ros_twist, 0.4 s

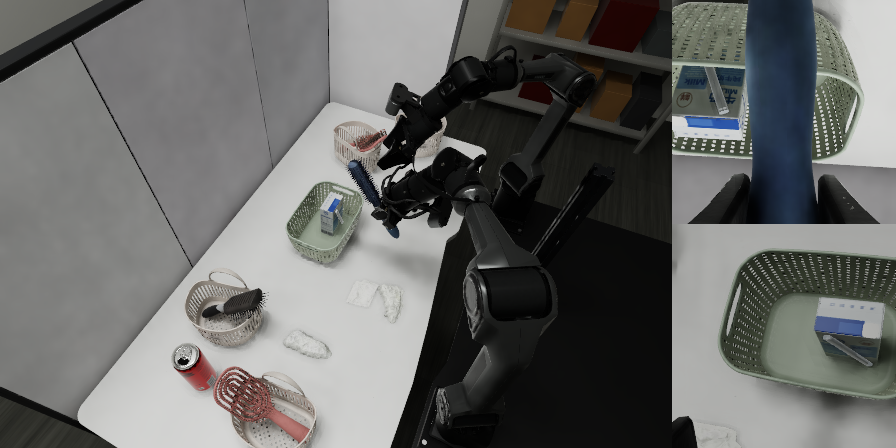R 301 -75 317, 59 24 -77, 19 -97 -16, 78. L 274 17 238, 56 -5 -83, 0 100 -6, 23. Camera 137 558 897, 25 -56 -79, -91 -41 0

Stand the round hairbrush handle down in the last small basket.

right_twist: {linear: {x: 0.034, y: 0.007, z: 0.043}, angular: {x: 0.02, y: -0.03, z: 0.04}}
right_gripper: {position: 0.077}
left_twist: {linear: {x: 0.072, y: -0.070, z: -0.024}, angular: {x: 0.11, y: -0.17, z: -0.16}}
left_gripper: {position: 0.000}
